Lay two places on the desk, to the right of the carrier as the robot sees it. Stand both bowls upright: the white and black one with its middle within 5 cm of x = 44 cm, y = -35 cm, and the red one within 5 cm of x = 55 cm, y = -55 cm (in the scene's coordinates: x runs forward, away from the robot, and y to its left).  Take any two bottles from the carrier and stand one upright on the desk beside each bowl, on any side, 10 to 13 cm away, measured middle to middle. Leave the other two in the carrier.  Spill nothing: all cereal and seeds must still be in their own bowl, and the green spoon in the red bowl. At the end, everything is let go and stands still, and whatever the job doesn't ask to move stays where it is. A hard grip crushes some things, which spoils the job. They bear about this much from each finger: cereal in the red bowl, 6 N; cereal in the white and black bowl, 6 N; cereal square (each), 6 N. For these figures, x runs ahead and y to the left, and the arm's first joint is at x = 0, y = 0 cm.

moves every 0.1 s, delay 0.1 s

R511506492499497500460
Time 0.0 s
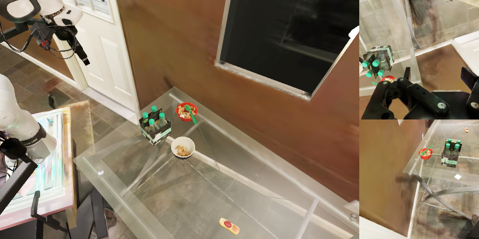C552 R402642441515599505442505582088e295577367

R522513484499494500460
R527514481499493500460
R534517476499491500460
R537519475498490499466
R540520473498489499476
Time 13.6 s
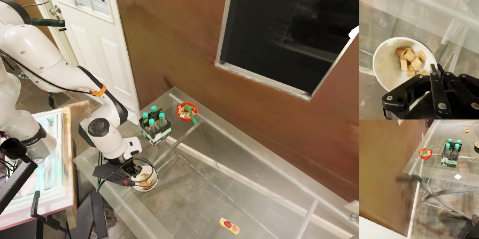C552 R453724349517598496408518535005e377575387

R513507489497499497495
R513505489497499497495
R512504489497499497495
R512504489497499497495
R512504489497499497495
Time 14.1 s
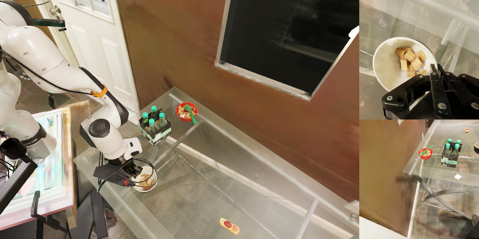C552 R453725349517598496408518535005e378576387

R512504489497499497495
R511504489497499498495
R511505489497499498495
R510505490498499498495
R509504491
R508503492
R507503493
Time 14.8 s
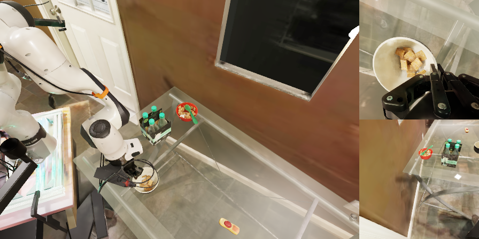C552 R454726348518598495408519535005e379577386

R507503494
R507503494
R507503494
R507503494
R506503494
R505502496
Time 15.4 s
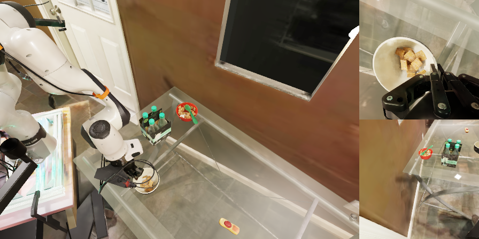C552 R455726347519598494408520534005e379577386

R502502498
R501502499
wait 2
R499502500
R499502500
R499502500
R499502500
R499502500
R499502500
R499502500
R499502500500500501523
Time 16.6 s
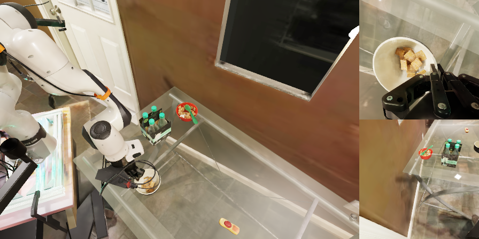C552 R456726346520598494408521534005e380578386

R499502500500500501523
R499502500500500501522
R499501500500500500513
hold
hold
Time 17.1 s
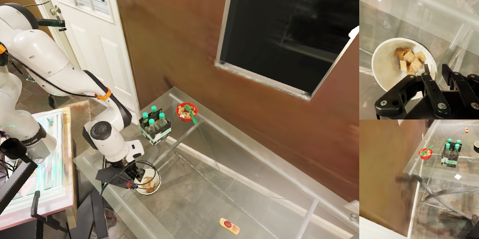C552 R456727346520598493408521534029e380578386

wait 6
R495489502
R491479504
R489461511499499500500
R485447521499499501500
R485441536499498501500
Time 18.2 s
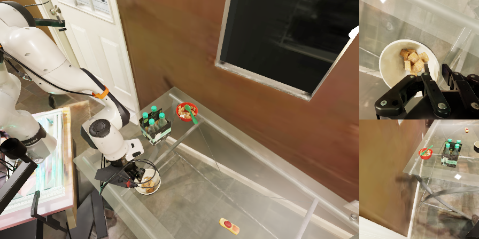C552 R457720344521597489408523531029e375575386

R484441547500498502500
R485445556499498502500
R486449559498497502500
R490453561497497502500
R494457560495497501500
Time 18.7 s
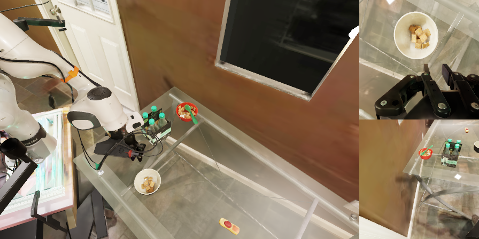C552 R458700362521597485406524523029e356567384

R497465555494497501500
R500472549493497501500
R503478541493498502500
R505482537492498502500
R508484537491498501500
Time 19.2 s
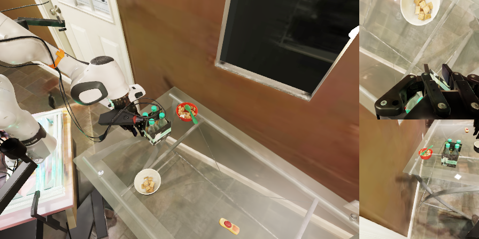C552 R460690382523596483404526515029e347565382

R509486536490498501500
R511489536490498500500
R513492536490498500500
R514494534489498500500
R516496535489498500500
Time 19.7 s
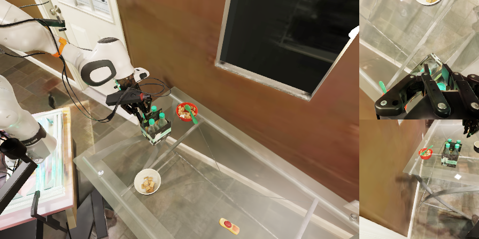C552 R464685399525594478404527506029e349565386

R518497536488498500500
R519498535488498499500
R521500535488498499500
R522502535488498498500
R522503534489499498500
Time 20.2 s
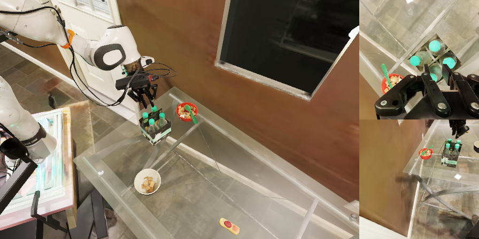C552 R469683415528592473404527496029e355567394

R523505534489499498500
R524507535489499498500
R525508533488498497500
R526512533488498497500
R527516532489499496500
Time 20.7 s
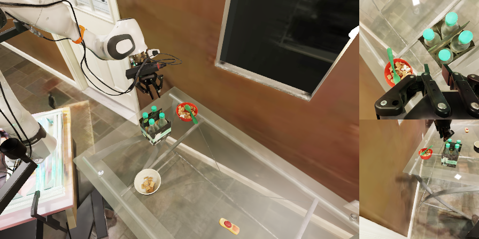C552 R476686433531589468405528486029e364571405

R527518530489499496500
R528523527489499496500
R529528524489499496500
R529530521490499496500
R527530516490500496500
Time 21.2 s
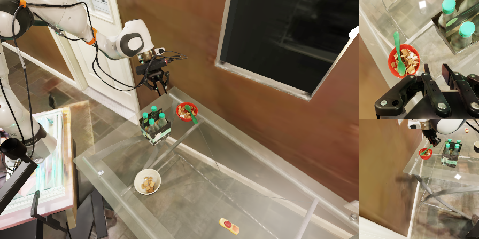C552 R483696445534587464406528479029e372579416

R524527511491500495500
R521522507492500495500
R518516503493501495500
R516512501495501495500
R514509499496501495500
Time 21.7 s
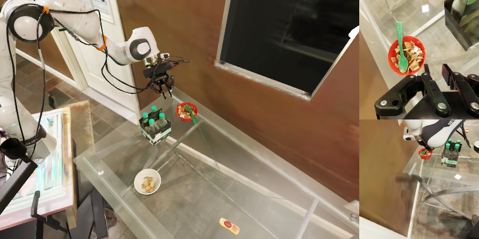C552 R488705449535584460407527475029e379587423

R513508497496501495500
R512507497497501495500
R512507496497501495500
R512508496497501495500
R513508495497501495500
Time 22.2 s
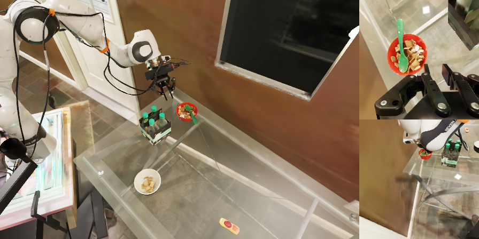C552 R489709449536584459407527474029e381589425

R512505495497501495500
R512503495497502496500
R511500496498502496500
R510499496498502496500
R508498496498502496500
